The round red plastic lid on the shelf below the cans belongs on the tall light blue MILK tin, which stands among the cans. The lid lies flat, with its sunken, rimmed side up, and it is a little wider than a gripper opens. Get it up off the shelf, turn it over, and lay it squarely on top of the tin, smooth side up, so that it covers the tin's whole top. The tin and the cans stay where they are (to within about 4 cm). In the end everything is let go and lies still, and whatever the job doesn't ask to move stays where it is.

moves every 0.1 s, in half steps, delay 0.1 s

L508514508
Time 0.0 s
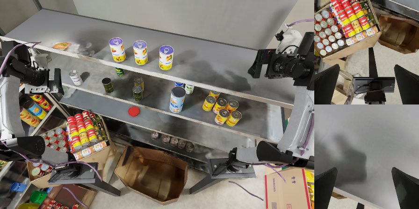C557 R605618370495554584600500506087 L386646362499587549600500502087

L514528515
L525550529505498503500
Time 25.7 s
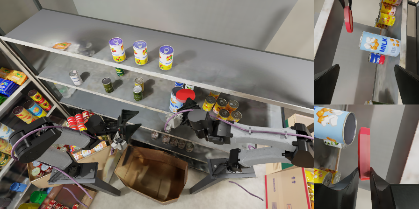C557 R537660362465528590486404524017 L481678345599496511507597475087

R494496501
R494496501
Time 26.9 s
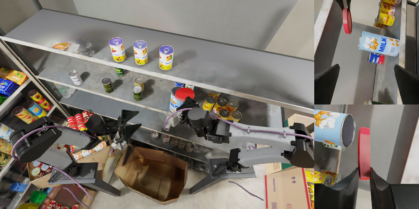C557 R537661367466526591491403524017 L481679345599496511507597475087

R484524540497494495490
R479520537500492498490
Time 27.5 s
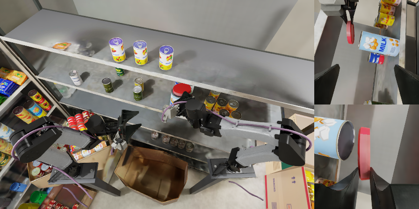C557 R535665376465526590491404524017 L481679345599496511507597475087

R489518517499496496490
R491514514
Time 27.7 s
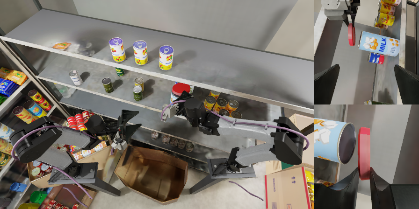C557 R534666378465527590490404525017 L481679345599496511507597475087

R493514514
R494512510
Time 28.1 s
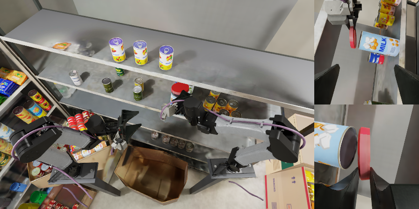C557 R533668380465527590490404525017 L481679345599496511507597475087

R494510510
R495508505
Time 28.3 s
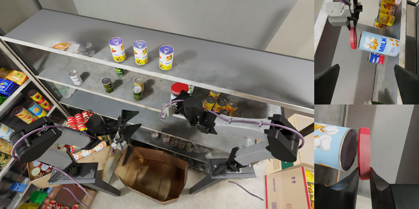C557 R533669381465527590490404525017 L481679345599496511507597475087

R497504503
hold
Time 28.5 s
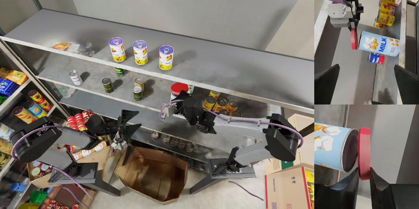C557 R533669381465527590489404525017 L481679345599496511507597475087

hold
hold
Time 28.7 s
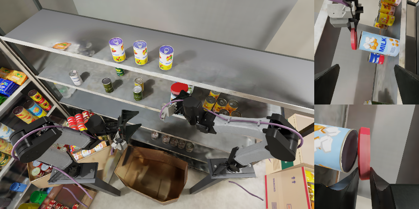C557 R533669381464527589489404525017 L481679345599496511507597475087

hold
hold
hold
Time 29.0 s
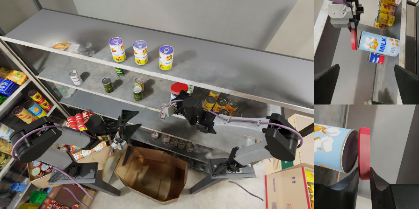C557 R532669381464527589489404525017 L481679345599496511507597475087

hold
hold
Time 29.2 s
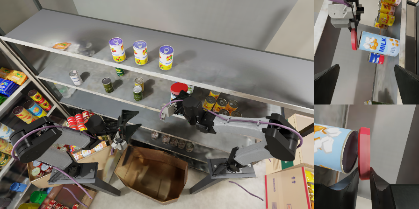C557 R532670381464527589488404525017 L481679345599496511507597475087

R500500498
R497500497
R497500497
R497500497
R499498496500500500514
R500498498500500500506
hold
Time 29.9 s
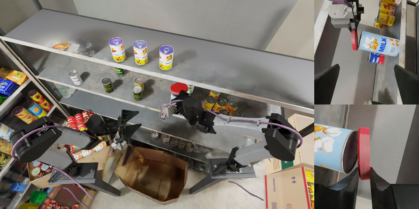C557 R532670381464527589488404525022 L481679345599496511507597475087

hold
hold
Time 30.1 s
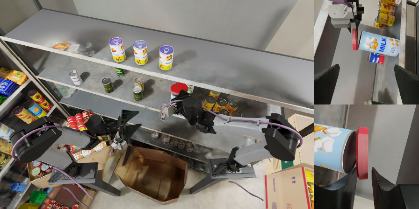C557 R532670381464527589488404525023 L481679345599496511507597475087

hold
hold
R502498498500500500511
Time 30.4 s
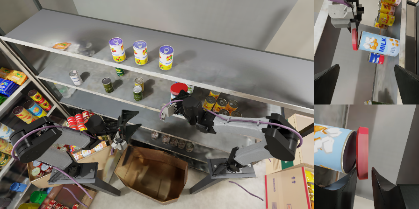C557 R532670381464527589488404525023 L481679345599496511507597475087

R502498498500502500511
R502498498500502500519
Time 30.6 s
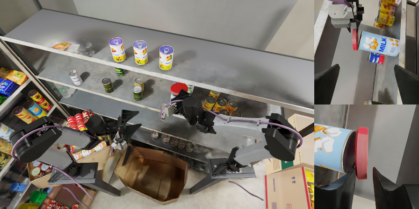C557 R532670381464527589488404525030 L481679345599496511507597475087

R502498498500502500513
R503498495500502500507
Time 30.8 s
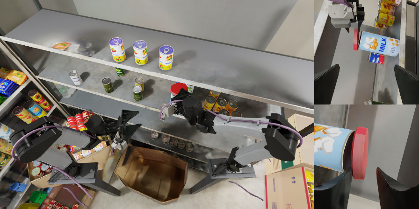C557 R532670381464527589488404525042 L481679345599496511507597475087

R503498493
R506496489
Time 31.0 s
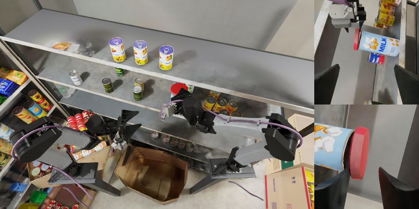C557 R533670381464528589488404525046 L481679345599496511507597475087

R508496482
R513496475
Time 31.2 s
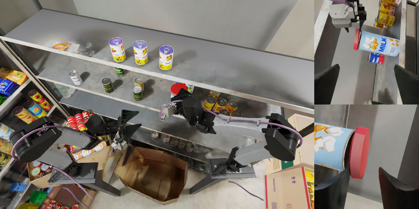C557 R532670381465528589487404525046 L481679345599496511507597475087

R516492468
R520490461
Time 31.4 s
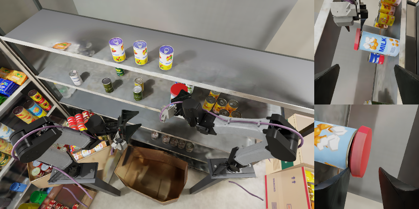C557 R533671379464529589486404525046 L481679345599496511507597475087

R523490456
R527492455
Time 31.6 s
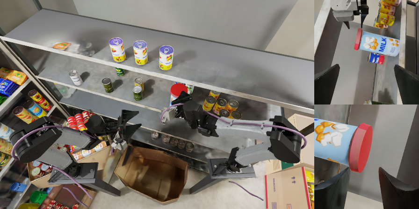C557 R533670376464529589486404525046 L481679345599496511507597475087

R526492460501504506500
R523492466501504506500
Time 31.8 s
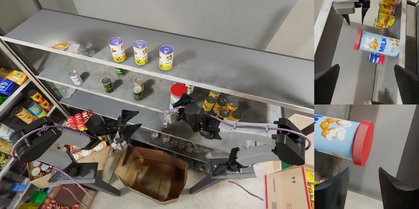C557 R535670372464529589486404525046 L481679345599496511507597475087

R521494473501504506500
R518496478501504504500
